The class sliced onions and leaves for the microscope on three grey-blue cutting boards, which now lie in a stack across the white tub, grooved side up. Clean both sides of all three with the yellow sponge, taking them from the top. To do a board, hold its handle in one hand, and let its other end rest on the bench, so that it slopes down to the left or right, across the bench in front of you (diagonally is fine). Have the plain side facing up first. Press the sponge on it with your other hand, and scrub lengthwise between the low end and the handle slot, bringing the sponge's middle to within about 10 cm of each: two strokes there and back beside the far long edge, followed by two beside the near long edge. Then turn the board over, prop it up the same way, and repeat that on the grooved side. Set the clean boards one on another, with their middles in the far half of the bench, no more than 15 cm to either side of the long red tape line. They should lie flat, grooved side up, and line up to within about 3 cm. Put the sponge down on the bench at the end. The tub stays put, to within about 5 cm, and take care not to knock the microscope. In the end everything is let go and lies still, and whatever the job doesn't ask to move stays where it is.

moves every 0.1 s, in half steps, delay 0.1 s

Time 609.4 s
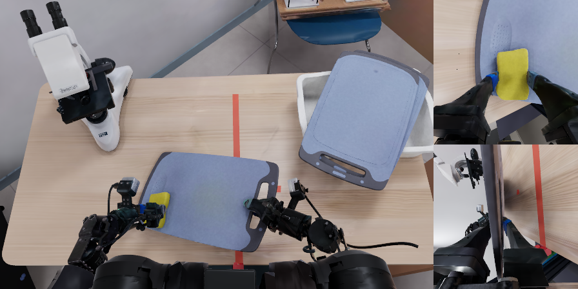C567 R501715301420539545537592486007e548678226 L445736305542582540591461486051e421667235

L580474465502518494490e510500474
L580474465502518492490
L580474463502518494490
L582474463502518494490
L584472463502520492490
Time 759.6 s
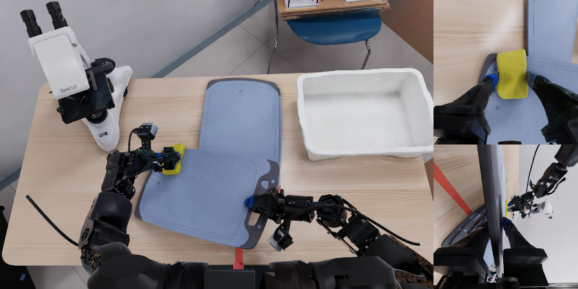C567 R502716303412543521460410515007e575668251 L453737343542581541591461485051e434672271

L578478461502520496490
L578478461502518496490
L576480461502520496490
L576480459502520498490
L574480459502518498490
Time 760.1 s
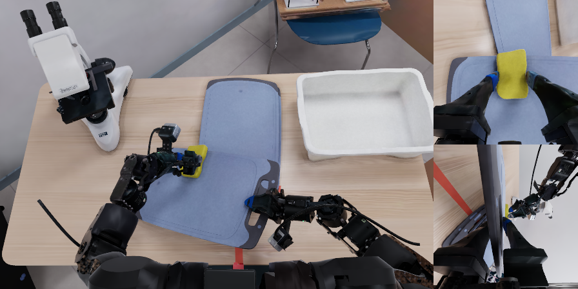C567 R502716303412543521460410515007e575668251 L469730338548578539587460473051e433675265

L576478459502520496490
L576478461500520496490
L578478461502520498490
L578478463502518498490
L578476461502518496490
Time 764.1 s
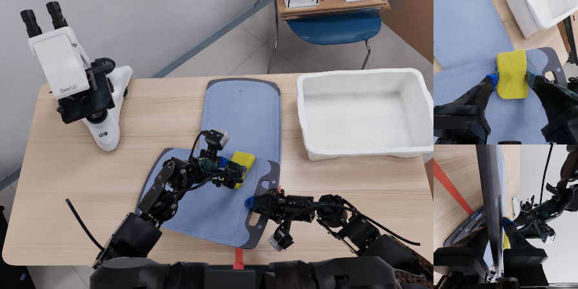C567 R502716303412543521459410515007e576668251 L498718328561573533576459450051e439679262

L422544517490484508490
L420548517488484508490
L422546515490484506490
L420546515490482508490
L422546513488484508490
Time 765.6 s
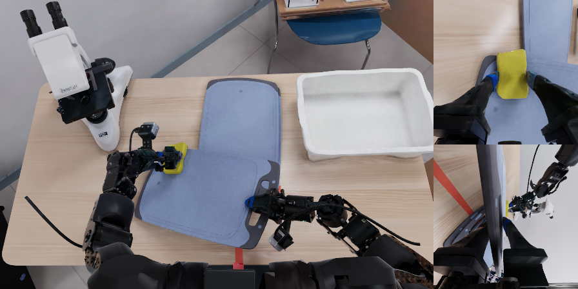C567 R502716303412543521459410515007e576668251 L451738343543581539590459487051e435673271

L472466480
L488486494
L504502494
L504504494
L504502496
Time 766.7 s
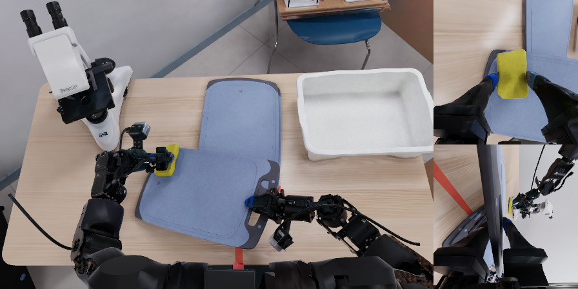C567 R502716303412543521459410515007e576668251 L447734340542583538591460487051e430672265

L492496470
L483490442
L473490430
L473494432
L477500432
L475506434
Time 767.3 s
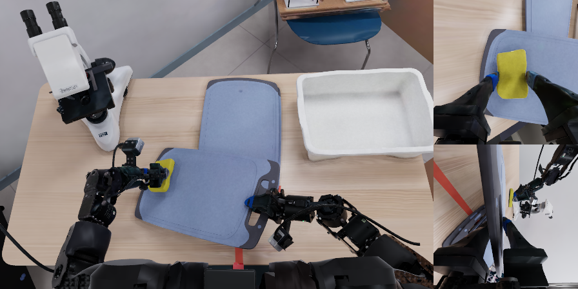C567 R502716303412543521459410515007e576668251 L443733325543583537590459487051e424671253

L477512436
L477518434
L477522434
L492530458
L508534484
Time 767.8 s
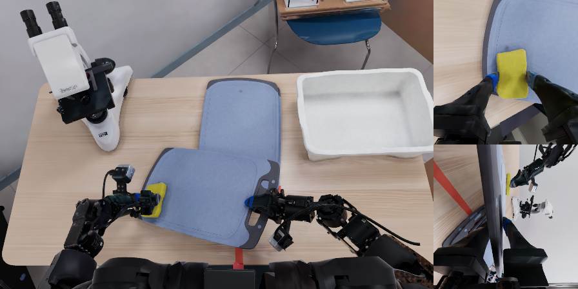C567 R502716303412543521459410515007e576668251 L439737311542583537591460488051e420668242

L534510490504504500490
L558488479504512498490
L576476469504518496490
L578476463502520494490
L580474461502520494490
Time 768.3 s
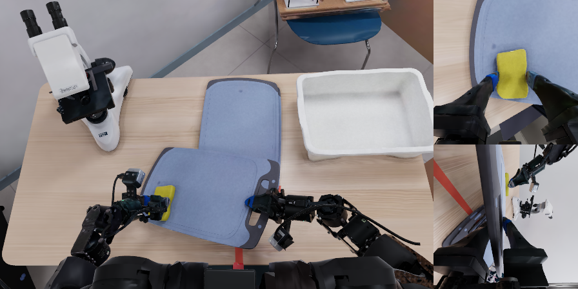C567 R502716303412543521459410514007e576668252 L447735310543581540590461481051e421668239

L578476461502520496490
L578476461502520496490
L578476461502520496490
L578476459502520496490e512508482
L580474459500518494490e514510484
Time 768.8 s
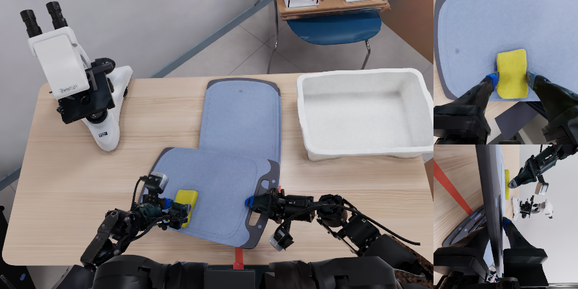C567 R502716303412543521459410515007e576668252 L463727305549578538586462467051e421667235

L582474459500518492490
L580474461502520494490
L580474459500520494490
L580472459500520494490
L580472461502520494490
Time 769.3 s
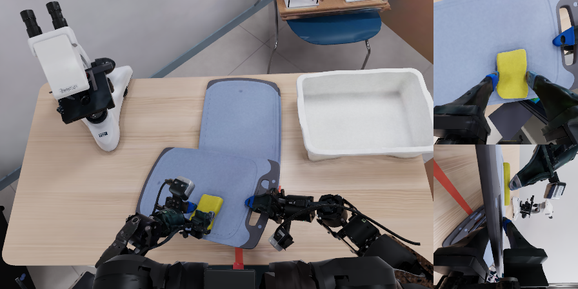C567 R502716303412543521459410515007e576668252 L479720299555575536581462455051e423669233

L526496478496508496490
L474520496492496498490
L438536513490488504490
L422544517490484508490
L416548519490484510490
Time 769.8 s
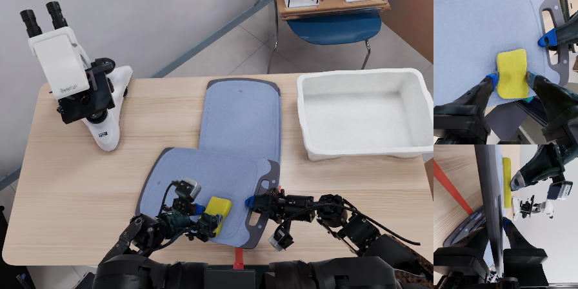C567 R502716303412543521459410515007e576668252 L481719299560573534578457454051e424669233

L418548517490484510490
L418546517490484510490
L418546517490484510490
L416546517490484510490
L418546517488484510490
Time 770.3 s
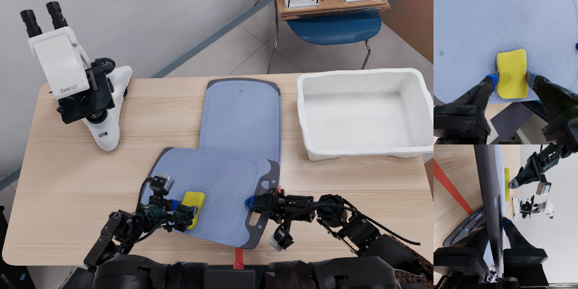C567 R502716303412543521459410515007e576668252 L465727304554575537584456467051e422668235

L416546515488484510490
L418546513488484510490
L416546513488484510490
L416546513488484510490
L420546511488484508490
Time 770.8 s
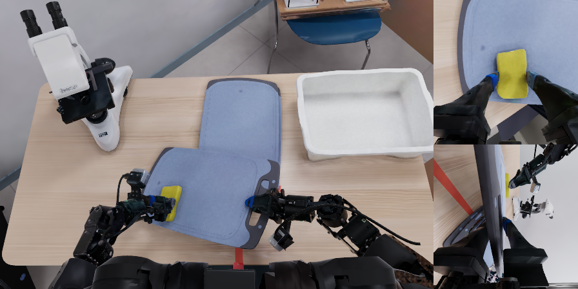C567 R502716303412543521459410515007e576668252 L446735311546579540589458481051e422669239

L474520492492496506490
L530496474496508504490
L564480463500516500490
L576476463502520496490
L578476461502520496490
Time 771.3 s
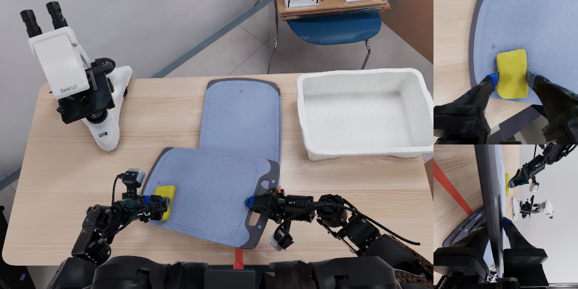C567 R502716303412543521459410515007e576668252 L447735310544581540590461481051e421668238

L576476461502520496490
L578476459502520496490
L578476459502520496490e512504480
L578476459502520494490e514508482
L580474461500518494490
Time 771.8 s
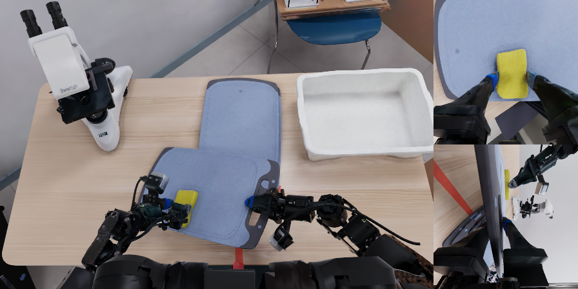C567 R502716303412543521459410515007e576668252 L463727305549578539586462467051e422668234

L580474461500518494490
L580474461502520494490
L578474459502520494490
L580474459500520494490
L580474459500520494490
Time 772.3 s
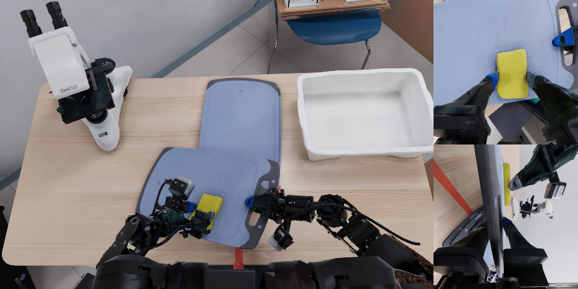C567 R502716303412543521459410515007e576668252 L481719299556575535580462453051e424670232

L526496480496508496490
L474520496492496498490
L438536513490486504490
L422544517490484508490
L418546519490484510490
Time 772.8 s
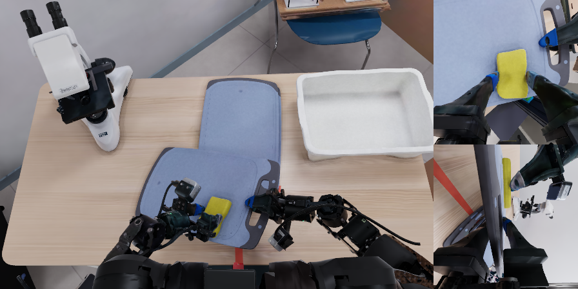C567 R502716303412543521459410515007e576668251 L480720299559573534579457456051e425670233

L418546517490484510490
L420546517490484510490
L418546517490484510490
L418546517490484510490
L416546517490484510490
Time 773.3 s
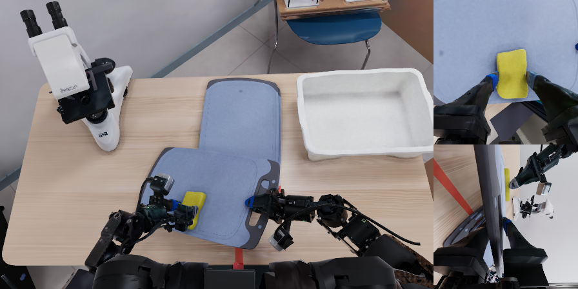C567 R502716303412543521459410515007e576668251 L465727304554575538584456467051e423669234

L416546515488484510490
L416546513488484510490
L418546513488484510490
L418546513488484510490
L420546511488484508490
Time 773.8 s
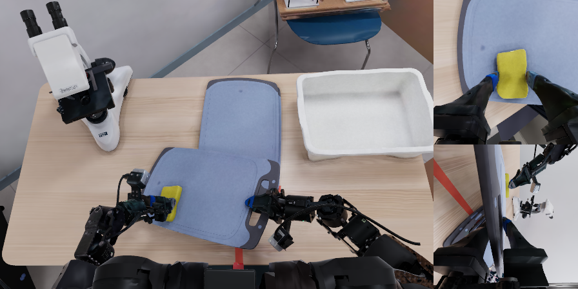C567 R502716303412543521459410515007e576668251 L448735310547579540588457480051e422669238

L438510505490490506490
L458472500492496504490
L464464498
L464472502
L470484496
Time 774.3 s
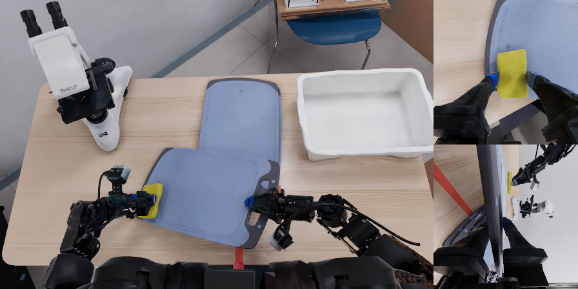C567 R502716303412543521460410516007e576668251 L436733311543582538590459488051e420667241

L474488496
L478490498
L480490500
L486492500
L484494500e504504496
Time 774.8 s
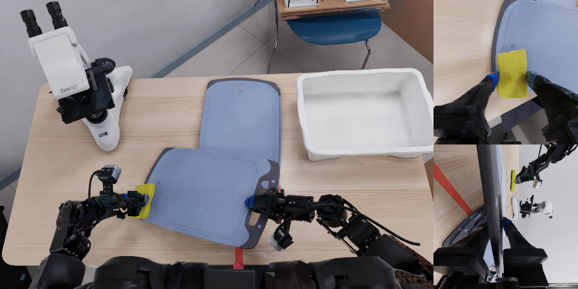C567 R502716303412543521460410515007e576668251 L432731311542582538590459488051e418665240

L484492498e504504496
L484492500
L490496500
L494498500
L496498502
